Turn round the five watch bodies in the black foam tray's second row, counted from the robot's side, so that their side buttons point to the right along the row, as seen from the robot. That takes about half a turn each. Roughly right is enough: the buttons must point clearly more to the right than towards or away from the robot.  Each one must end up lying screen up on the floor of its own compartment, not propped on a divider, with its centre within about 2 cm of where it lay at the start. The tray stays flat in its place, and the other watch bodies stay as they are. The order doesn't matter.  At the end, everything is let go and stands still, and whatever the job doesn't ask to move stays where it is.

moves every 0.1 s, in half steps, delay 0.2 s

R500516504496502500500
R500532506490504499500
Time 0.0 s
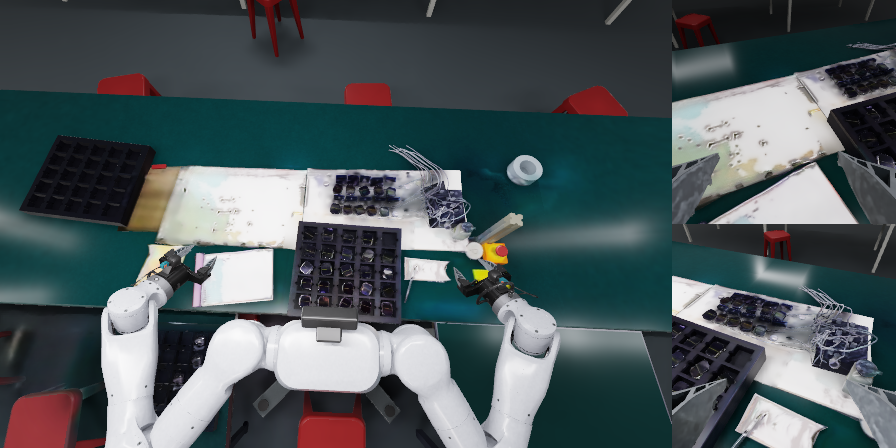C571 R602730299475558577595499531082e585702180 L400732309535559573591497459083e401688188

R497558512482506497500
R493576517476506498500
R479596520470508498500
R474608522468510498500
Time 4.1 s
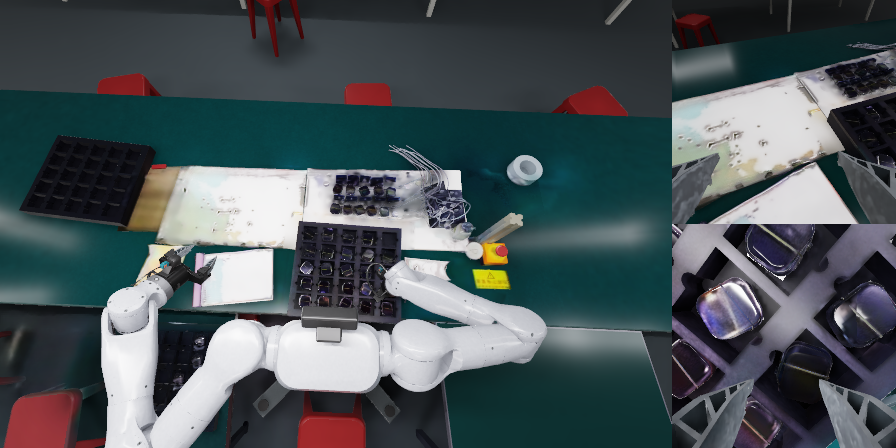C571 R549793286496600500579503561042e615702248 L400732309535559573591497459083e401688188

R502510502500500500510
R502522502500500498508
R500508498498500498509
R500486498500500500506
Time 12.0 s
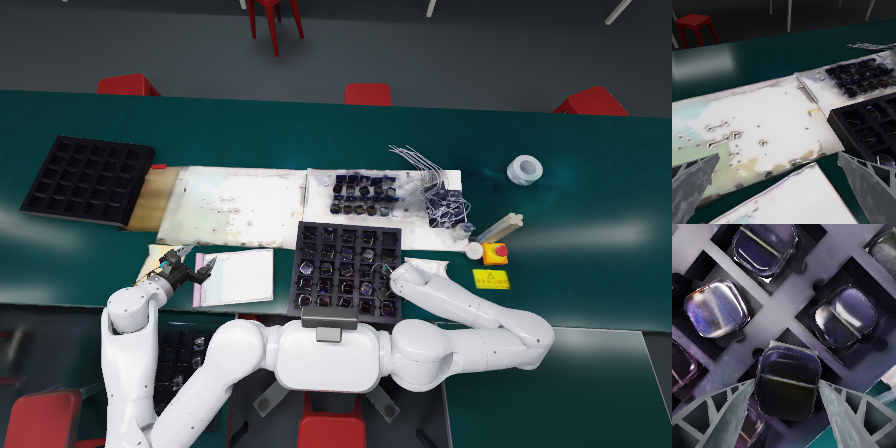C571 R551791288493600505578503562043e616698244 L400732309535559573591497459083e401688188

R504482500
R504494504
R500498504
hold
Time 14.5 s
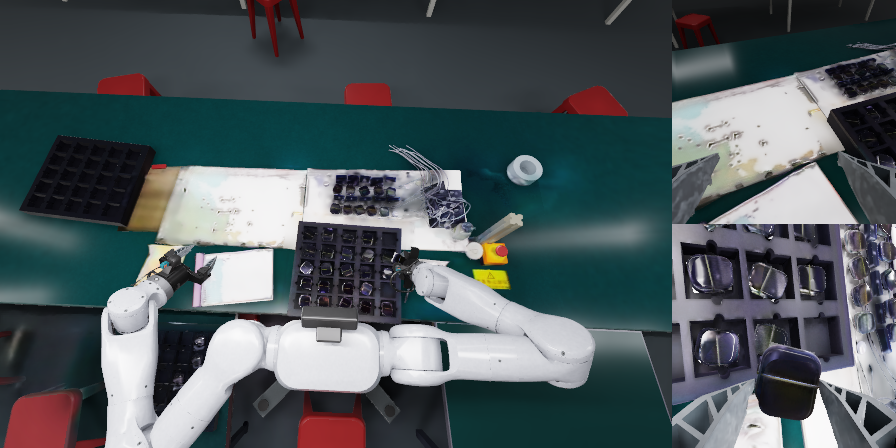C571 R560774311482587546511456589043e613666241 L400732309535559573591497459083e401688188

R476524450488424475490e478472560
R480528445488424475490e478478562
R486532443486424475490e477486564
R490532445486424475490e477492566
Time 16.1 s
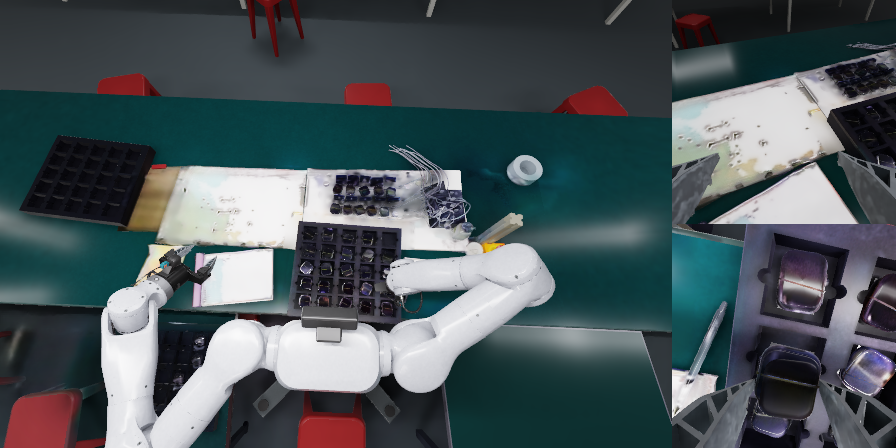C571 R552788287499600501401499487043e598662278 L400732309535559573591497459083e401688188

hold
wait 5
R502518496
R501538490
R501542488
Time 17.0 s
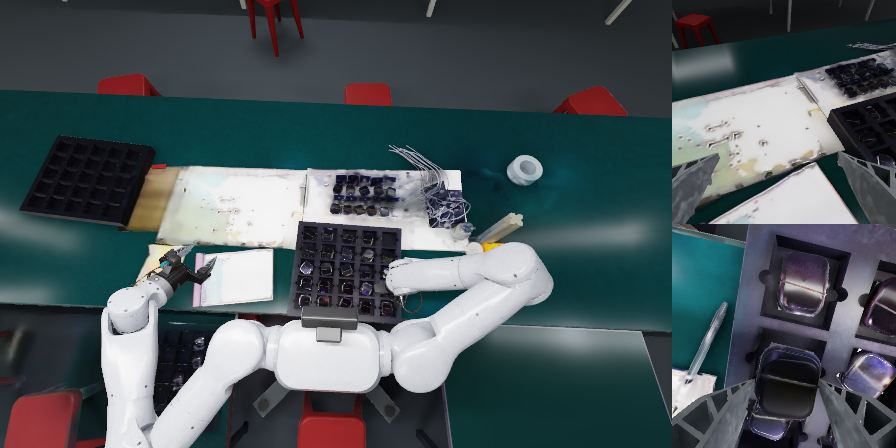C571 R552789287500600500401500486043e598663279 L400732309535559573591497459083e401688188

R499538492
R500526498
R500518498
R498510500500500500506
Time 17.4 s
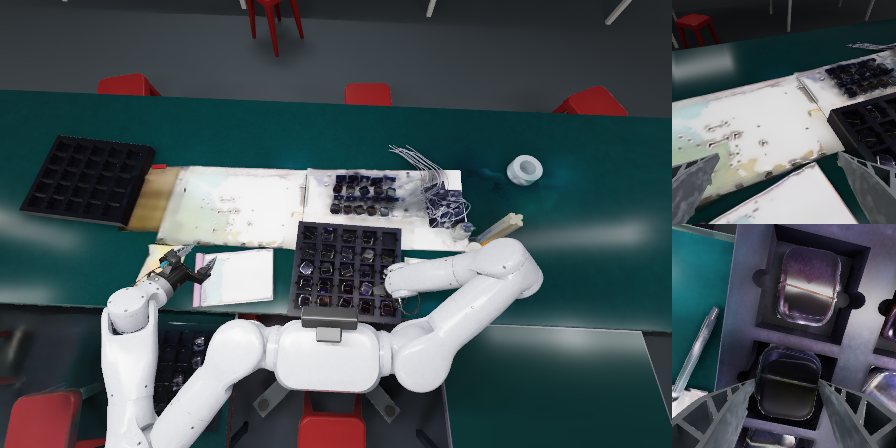C571 R553796286500600500401500486043e597668283 L400732309535559573591497459083e401688188

R498506500
R498502500500500500514
hold
R500500502500500500496
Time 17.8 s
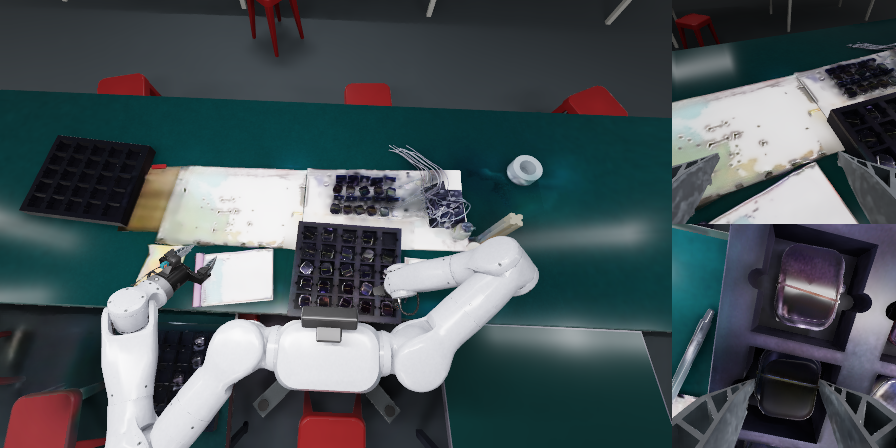C571 R552798285500600500401500486045e596670285 L400732309535559573591497459083e401688188

R496500500500500502492
R496500500500500502494
hold
hold
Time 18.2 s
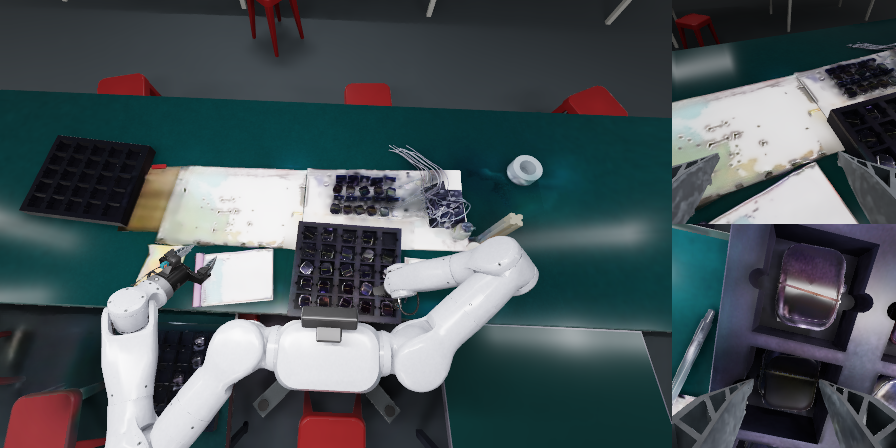C571 R553798285500600500401500486045e596670285 L400732309535559573591497459083e401688188

hold
R500492500
R500486500
R500480500500500500505
R502476500500500500505
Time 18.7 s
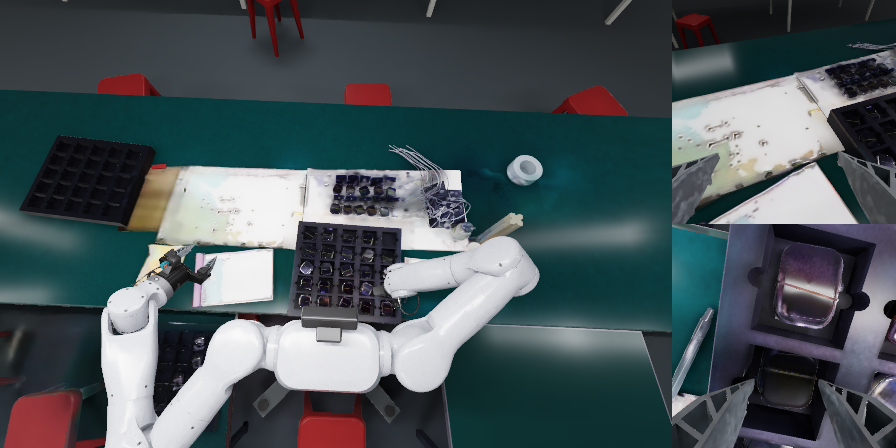C571 R552797286500600500401500486044e597669284 L400732309535559573591497459083e401688188

R478482504500508500500
R454492507500516500500
R428496509500518500500
R421498510500522500500
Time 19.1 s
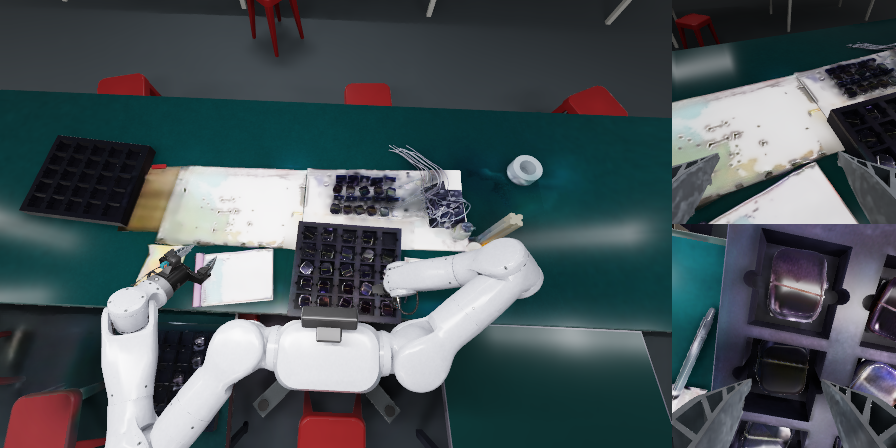C571 R550794286500600500400500490048e596668284 L400732309535559573591497459083e401688188

R424498510500518500500
R436500507500516500500
R462500503500508500500
R486502499
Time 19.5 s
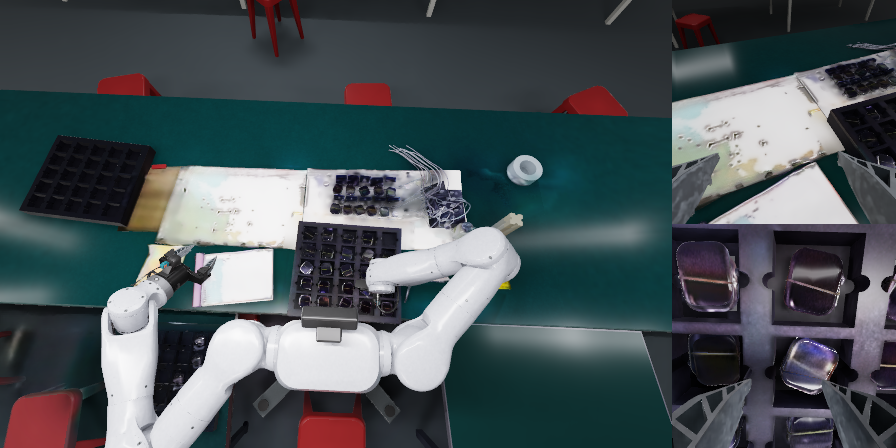C571 R535793288500600500400500506048e590673292 L400732309535559573591497459083e401688188

hold
hold
hold
hold
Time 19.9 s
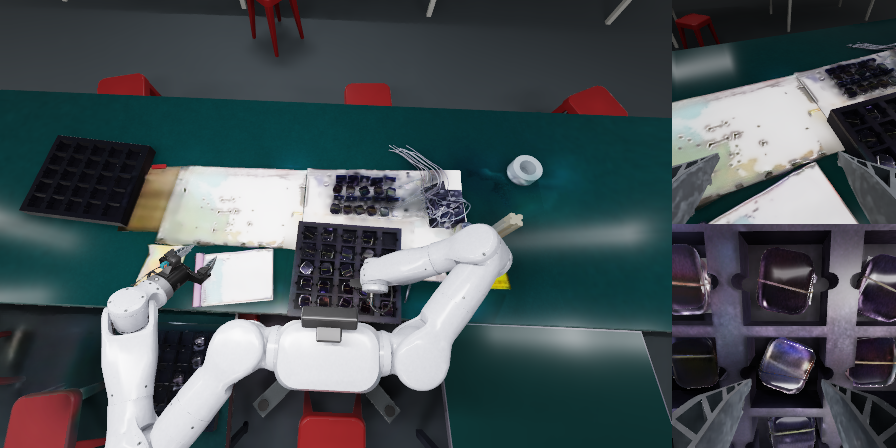C571 R532793289500600500400500508048e588675294 L400732309535559573591497459083e401688188

R502504500500538500500
R502510500500574500500
R500514498500588502500
R500514496500588502500
R500518496498550502500
R500524496498514502500
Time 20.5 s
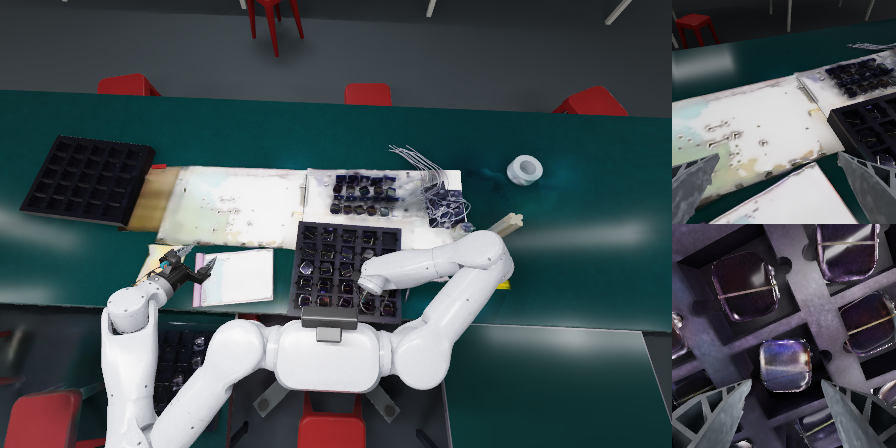C571 R532795289500600501417500556048e592681291 L400732309535559573591497459083e401688188

R500522498
R500518498
R500512498
R502508498
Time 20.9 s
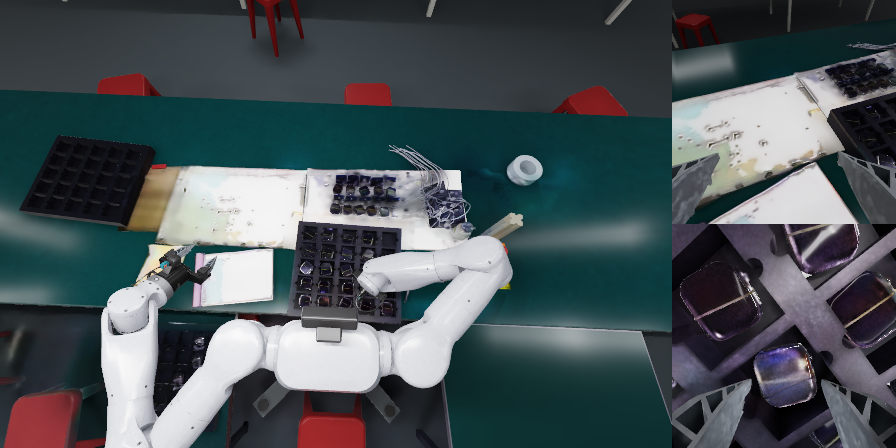C571 R532798289499600500426499567048e594686290 L400732309535559573591497459083e401688188

R500504498500498500495
R500502498500498500495
hold
hold
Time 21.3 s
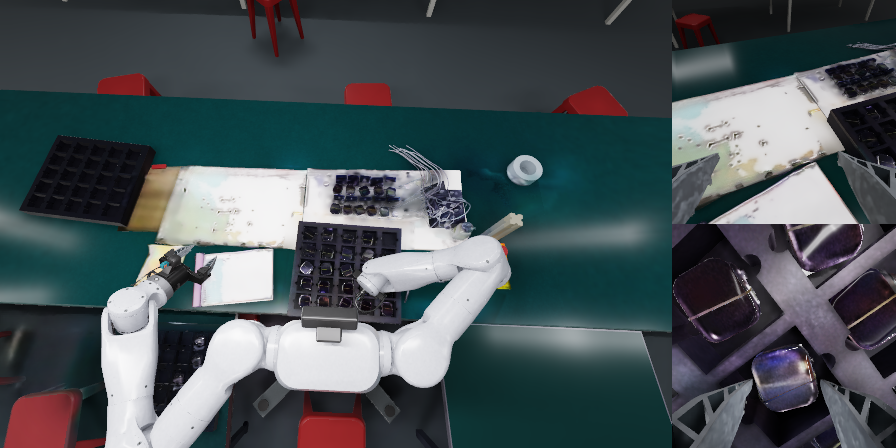C571 R532800289500600500426499567046e594687290 L400732309535559573591497459083e401688188

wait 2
R500500500500528500500
R500498500500554500500
R500502500498522500500
R498504498498482500500
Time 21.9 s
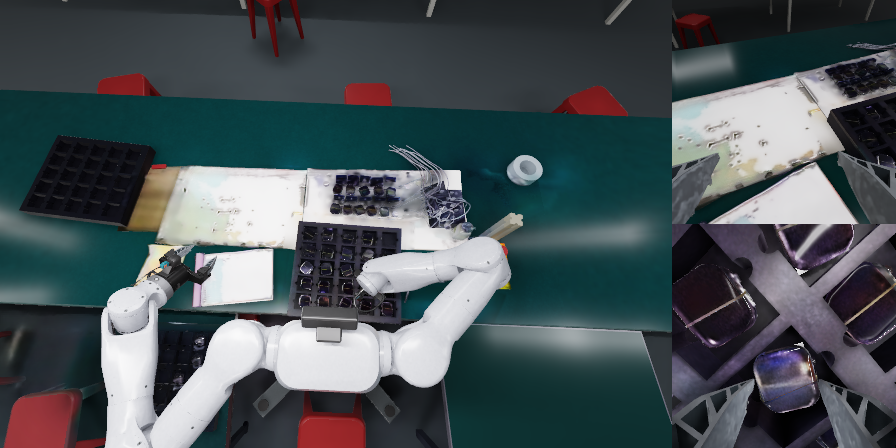C571 R532800289500600501435500576044e594688290 L400732309535559573591497459083e401688188

R502504502500482500500
R502504504
R502502504502502500494
R500500504502502500494
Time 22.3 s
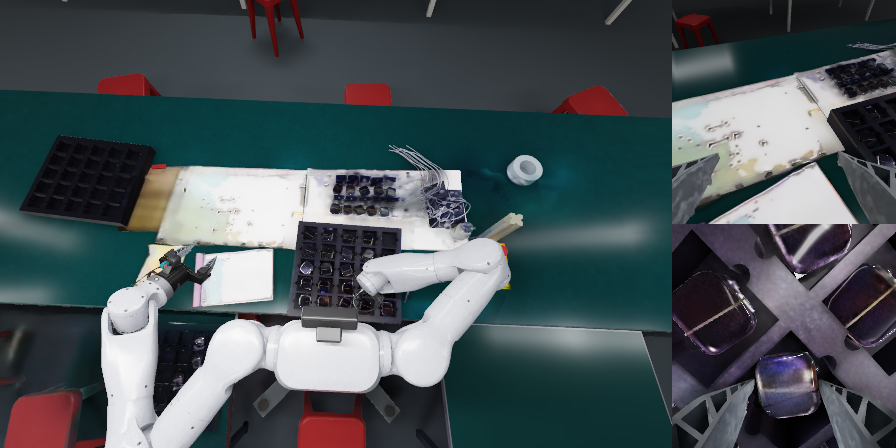C571 R532800288500600499434500575044e595689289 L400732309535559573591497459083e401688188

R500500502500500500490
R500500502500500500490
R500500502500500500491
hold
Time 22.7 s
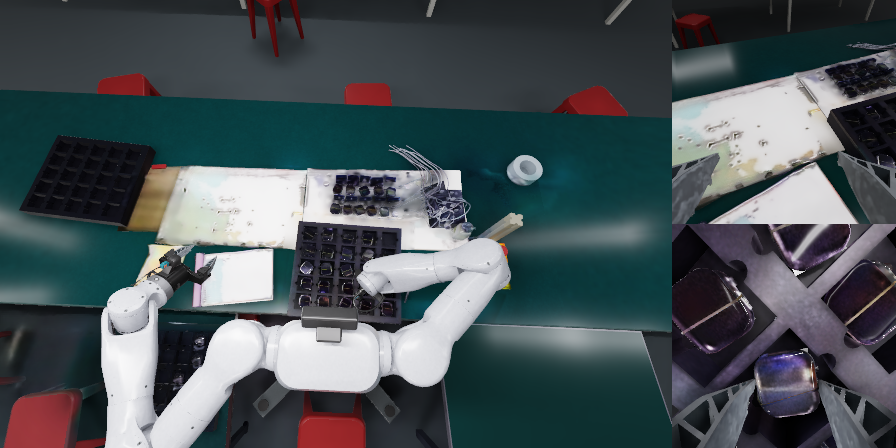C571 R532801288499600500434500575043e595689289 L400732309535559573591497459083e401688188

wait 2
R500494502
R500486502
R500470500500502500490
R498456500502504500490
R496454504502522500490
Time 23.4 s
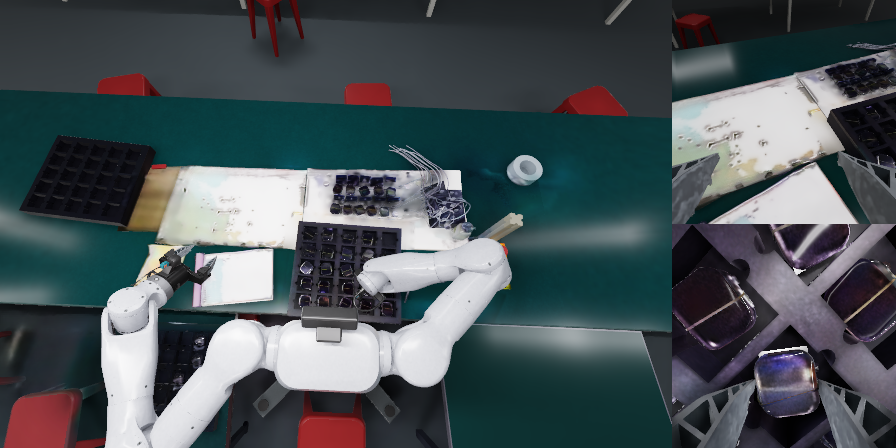C571 R533799288500600499434501575042e595688289 L400732309535559573591497459083e401688188

R496460506502538500490
R498474504502566502490
R498488500500588502490
R500498494498596502490
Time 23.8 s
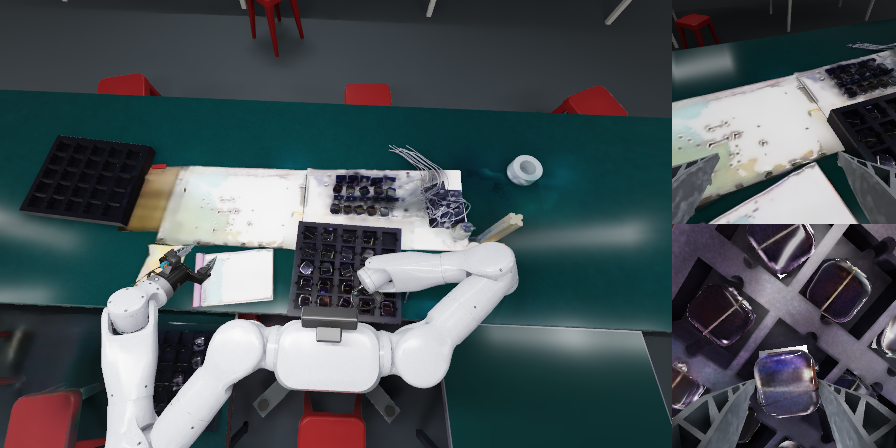C571 R532791289501600501452500588042e598686285 L400732309535559573591497459083e401688188

R504498502500602498490
R510498505502618494490e502494498
R518498505499634492490
R524500500497650490490
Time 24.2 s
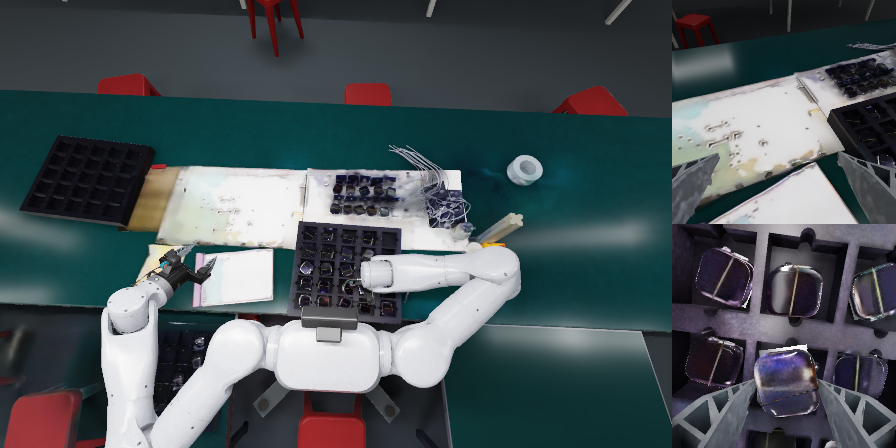C571 R530790289496600499500501600042e600687283 L400732309535559573591497459083e401688188

R531502492493660488490e506502494
R541502485489666485490e500492502
R549502486487670481490e500494500
R549502484487662481490
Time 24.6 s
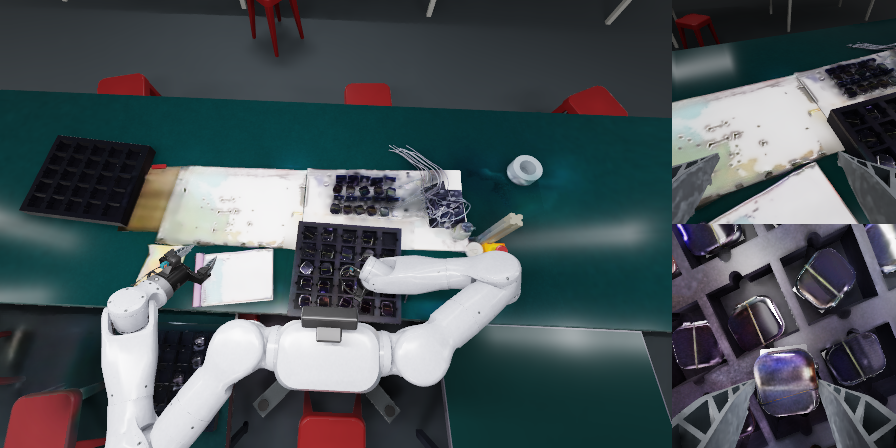C571 R526790291490600503557503582042e602690281 L400732309535559573591497459083e401688188

R539500481487644487490
R517502485492604495490
R501504492498566498490e502510498
R498502498500532500490e498502502
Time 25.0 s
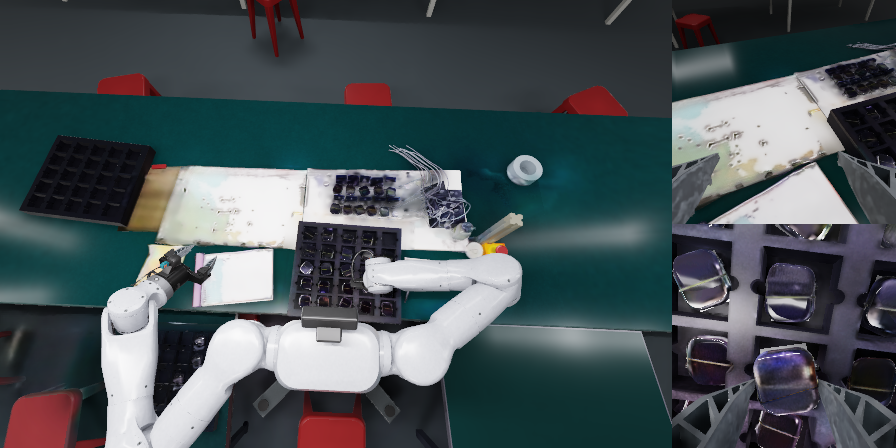C571 R532790289500600500600500497042e603692280 L400732309535559573591497459083e401688188

R498500498500506500490
hold
hold
hold
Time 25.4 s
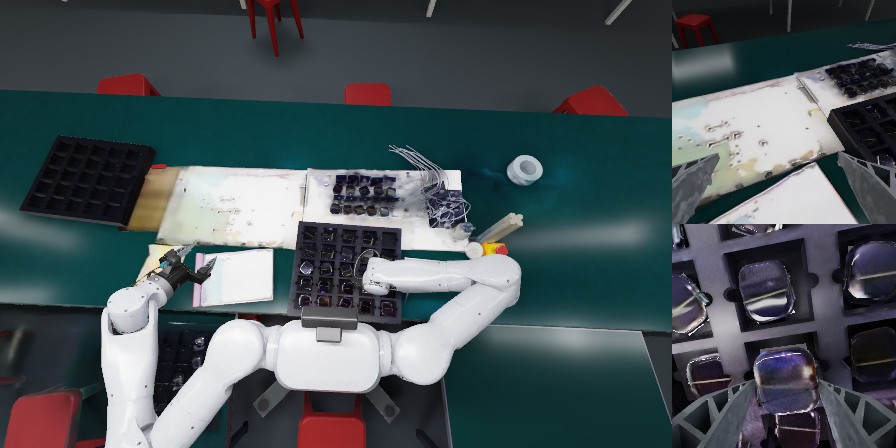C571 R532791289500600500597500476042e603693280 L400732309535559573591497459083e401688188

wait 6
R500510498
R502522496
R502532494
R502536496
R500528496
R500520496
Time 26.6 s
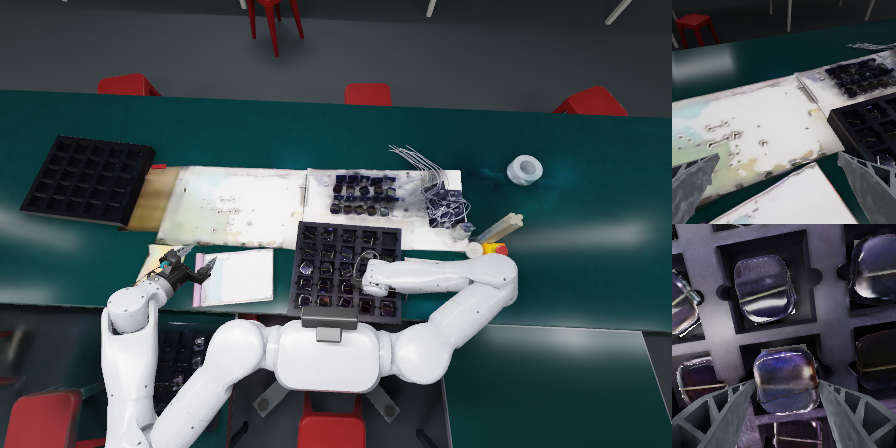C571 R532795289500600501597500476042e602695280 L400732309535559573591497459083e401688188

R500512498498500502507
R500508498
R502504500500502500514
hold
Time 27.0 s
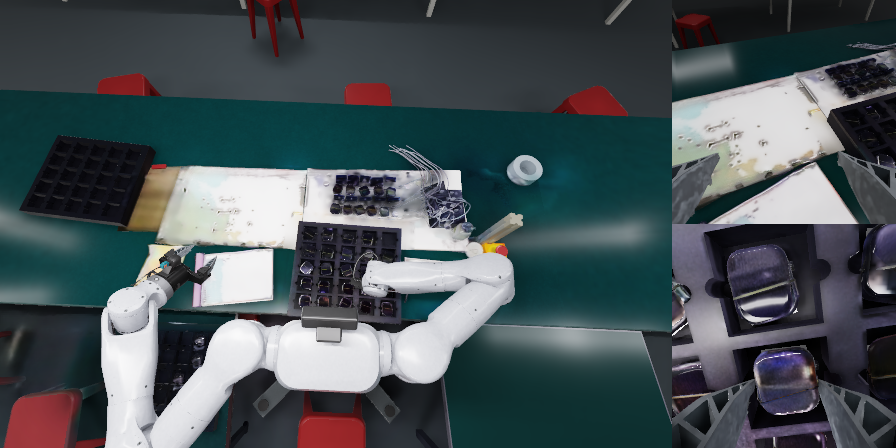C571 R532798288500600500597500476042e601696281 L400732309535559573591497459083e401688188

R502502498500500500496
R502502498500500500495
hold
hold
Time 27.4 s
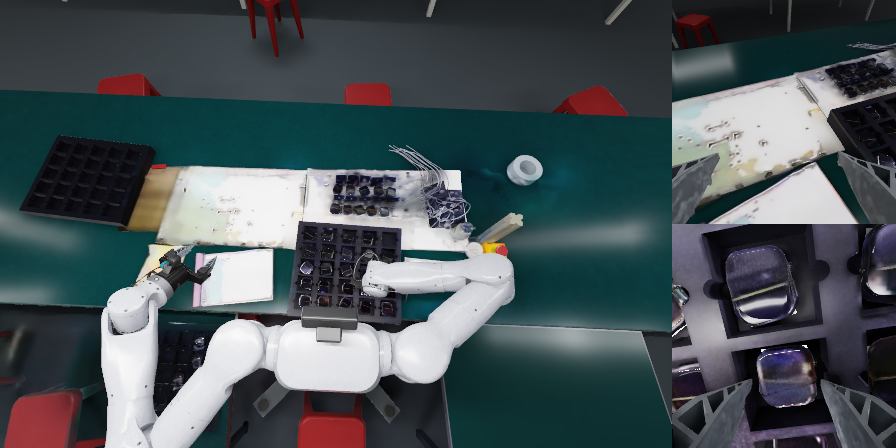C571 R532798288500600500597500476046e601696281 L400732309535559573591497459083e401688188

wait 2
R500492500
R500486500
R498476502500500500505
R498472504500500500505
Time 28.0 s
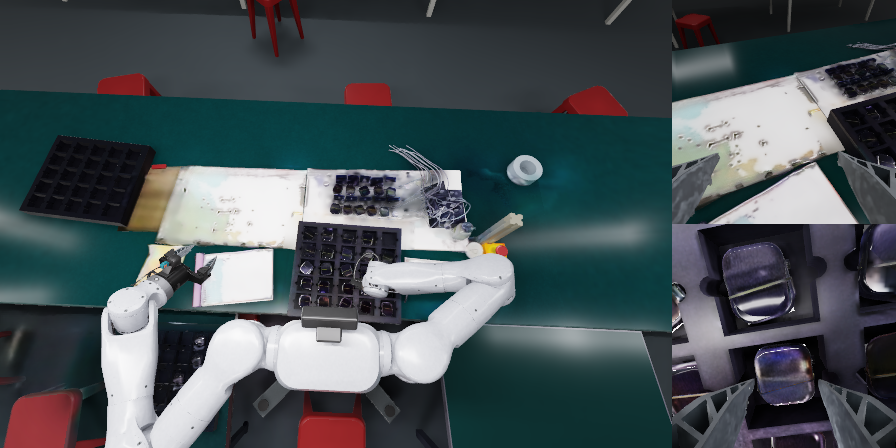C571 R532798288500600500597500476044e601696281 L400732309535559573591497459083e401688188

R480478507499490484500
R463484509496480468500
R441486512496474466500
R439490510496474466500
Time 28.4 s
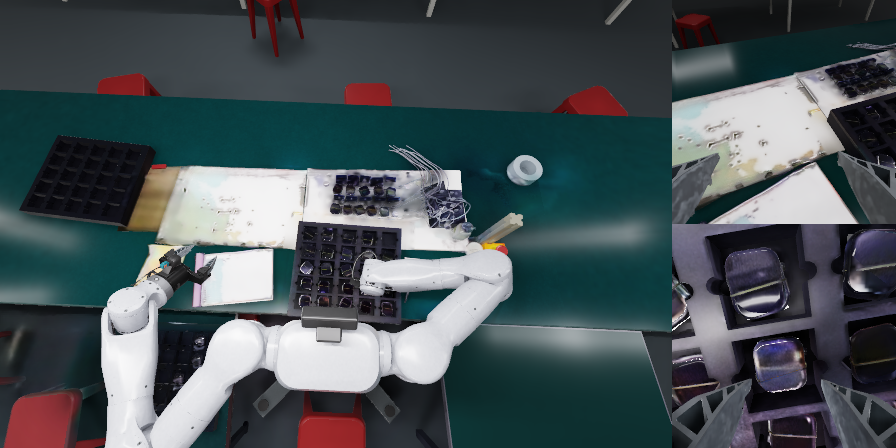C571 R532794288509600498597491478048e597695285 L400732309535559573591497459083e401688188

R462506505499482480500e402494559
R486520501500492496500e454488525
R514522503
R518520503
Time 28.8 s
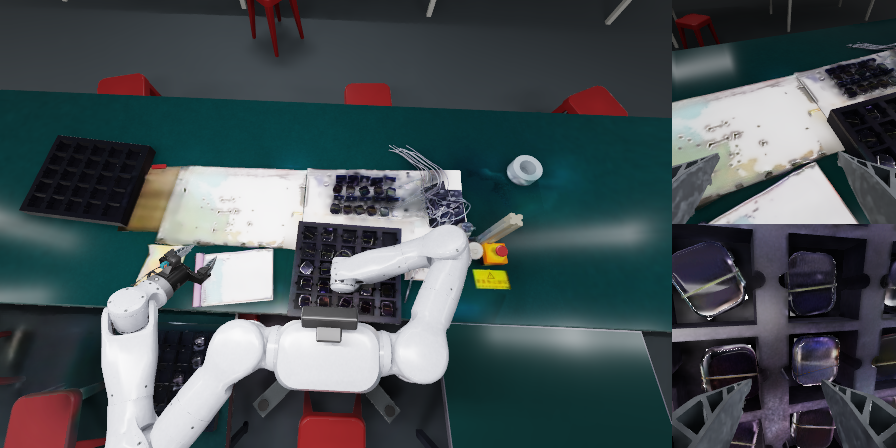C571 R524794289527596497596473492048e576697301 L400732309535559573591497459083e401688188

R512518501
R506518500
R502512500
R500506500e486492507
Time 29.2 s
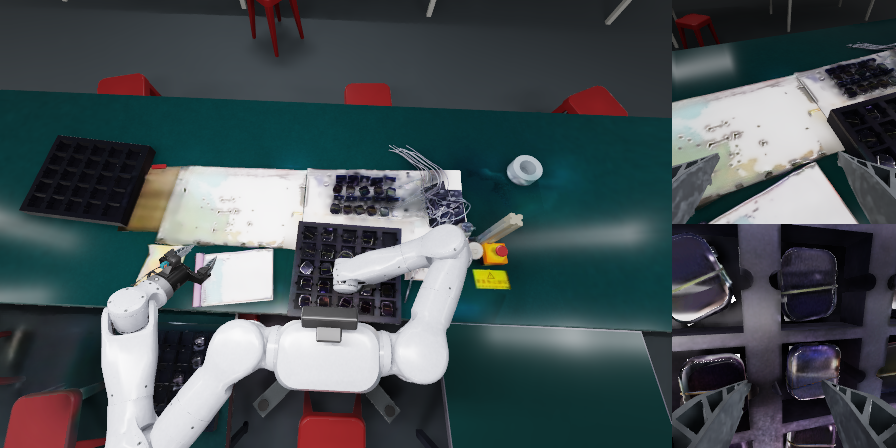C571 R526798289527596497596473492048e576696301 L400732309535559573591497459083e401688188

R494500502e485490509
R490496507
R490496505
R488496505
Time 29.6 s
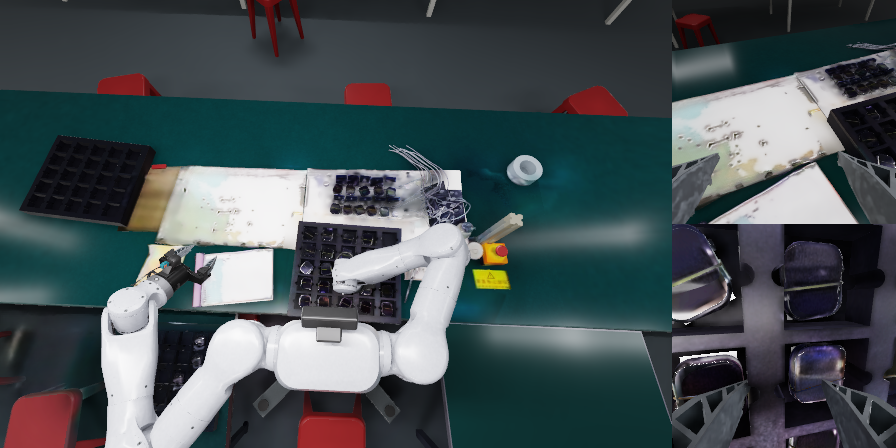C571 R526799289527596497596472492048e574696302 L400732309535559573591497459083e401688188

R490494503
R490494503
R492488503
R494480502
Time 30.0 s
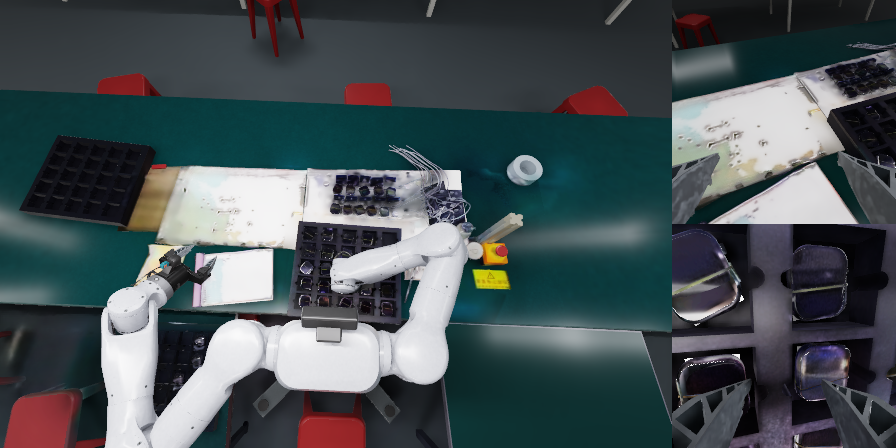C571 R524798289527596497596472492048e574696303 L400732309535559573591497459083e401688188

R490470503503500508500
R488464505503500516500
R472478506504500524495
R458494507504500528495
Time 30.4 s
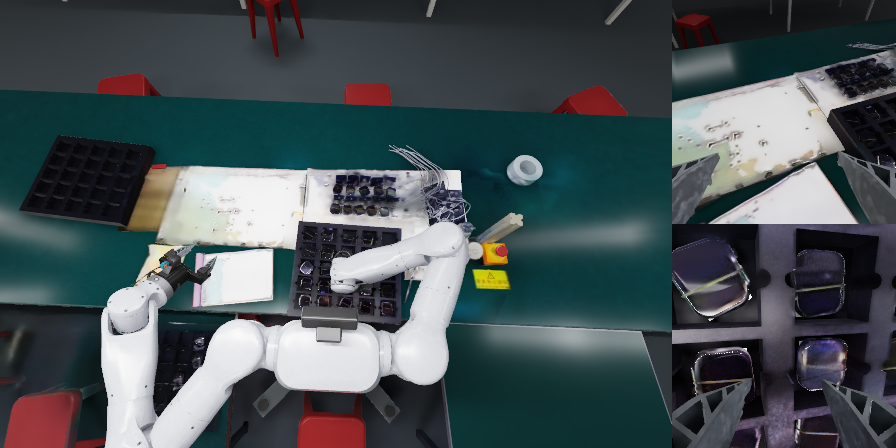C571 R523794289524597497597476492048e575694302 L400732309535559573591497459083e401688188

R454502503502500528500
R454504501502500528500
R474502500501500516500e521518484
R494500498e513514491
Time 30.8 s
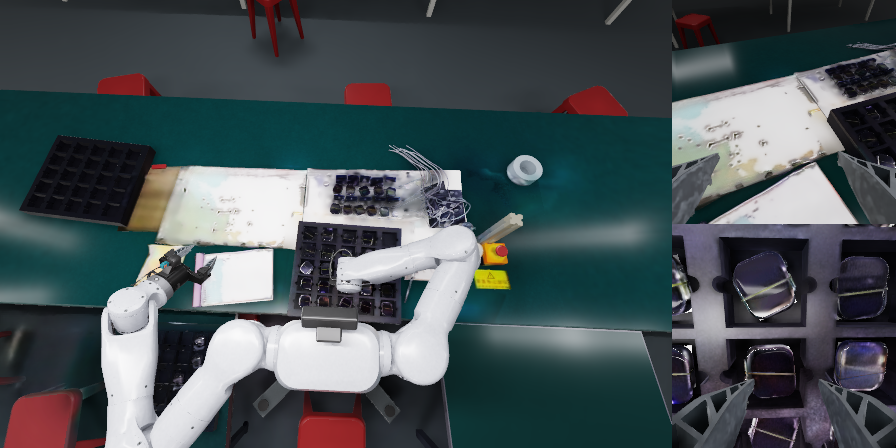C571 R514793290505600500600495492044e581694299 L400732309535559573591497459083e401688188

hold
hold
hold
hold
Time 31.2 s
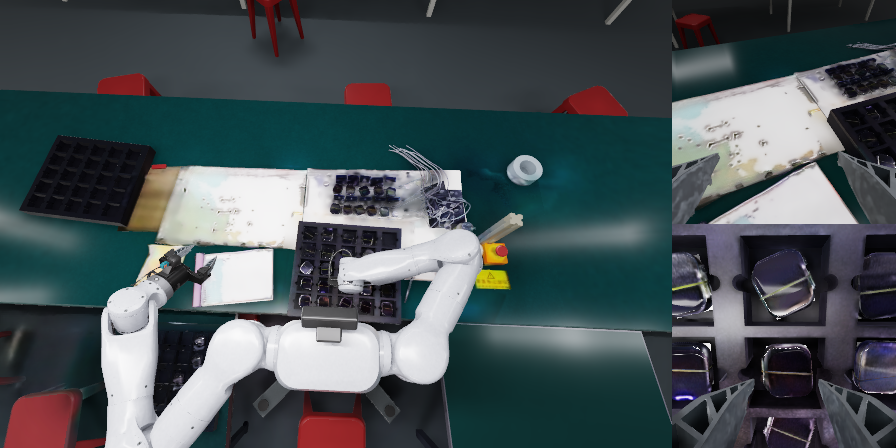C571 R512793290500600500600500492044e583696298 L400732309535559573591497459083e401688188

R500508496500494500500
R499516490500488500500
R501524490498492500500
R500526494
R502522498
R500518496
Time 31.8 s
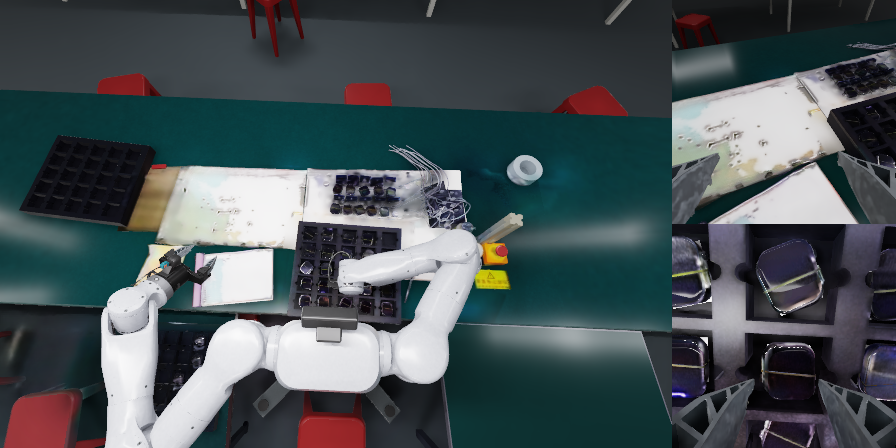C571 R512796289500600500600500497044e582697298 L400732309535559573591497459083e401688188

R500510498
R500506498
R500504500500500500494
R500504500500500500494
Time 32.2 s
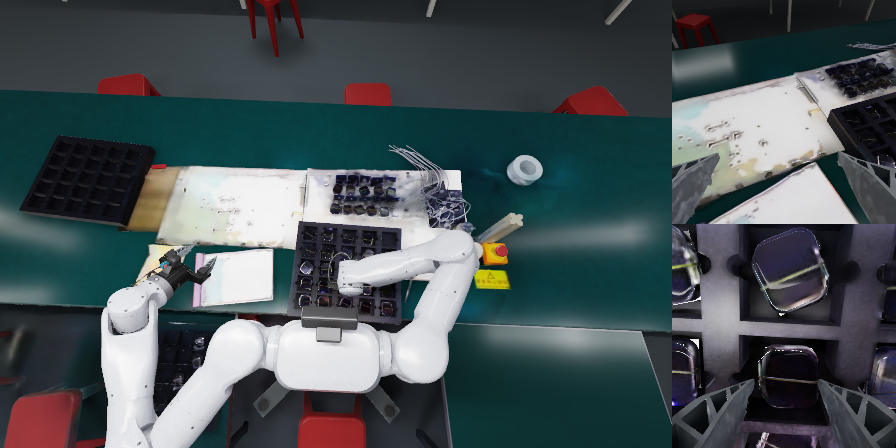C571 R512799289500600500600500497044e582699298 L400732309535559573591497459083e401688188

R500504500500494500500
R498504500500488500500
R498502502500470500500
R498502504500454502500
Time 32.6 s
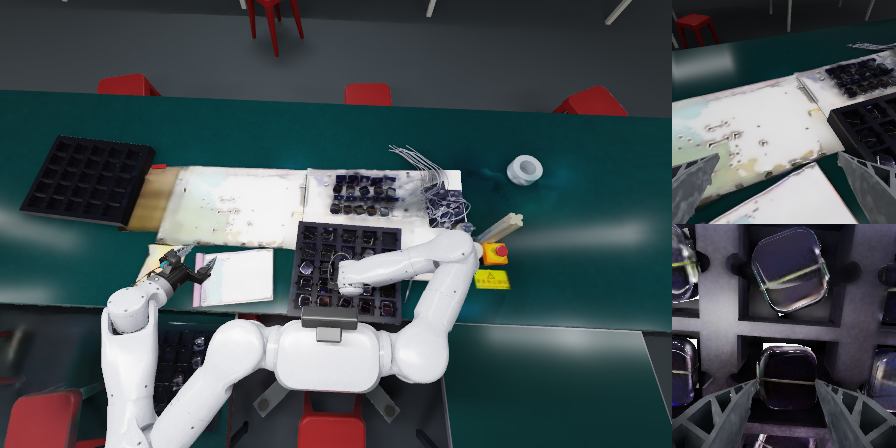C571 R512799289500600500600500500040e581698298 L400732309535559573591497459083e401688188

R500502506502450502500
R501502508502452500500
R501502508502452500500
R501502508502450500500
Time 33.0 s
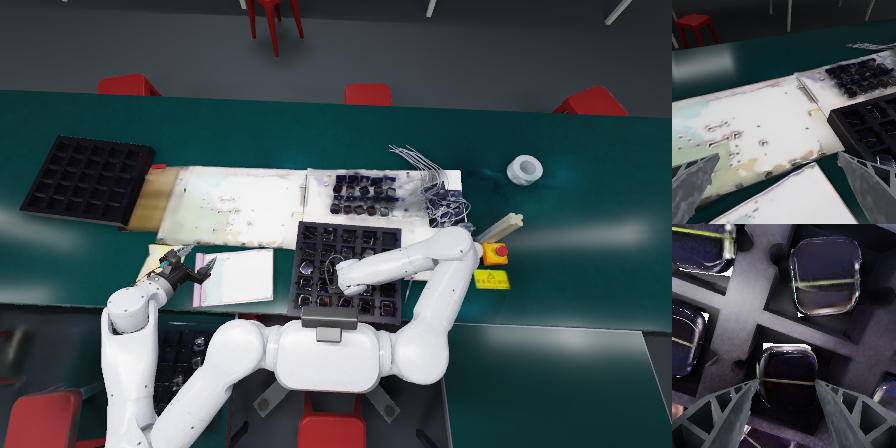C571 R512799289500600499595501532040e580695300 L400732309535559573591497459083e401688188

R499502508502464500504
R499504508502478500500
R498506506500484500500
R500506502500486500500
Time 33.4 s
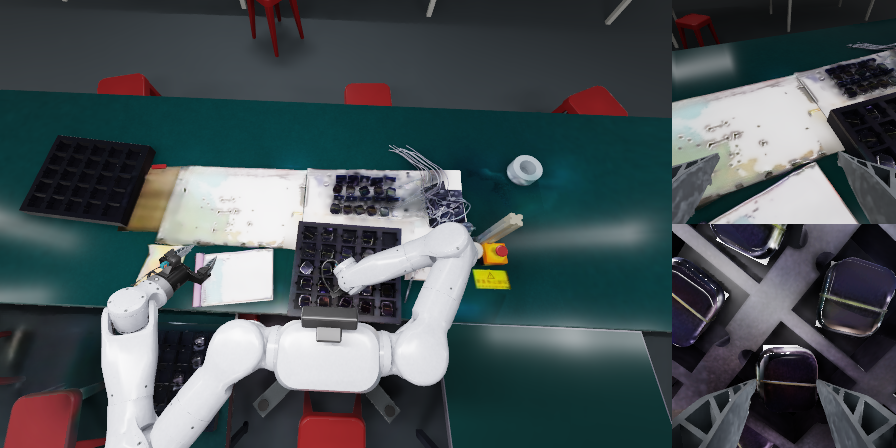C571 R512800290500600500581500558042e577692301 L400732309535559573591497459083e401688188

R500504504500492500495
R502502502500496498495
hold
R502500502500500500506
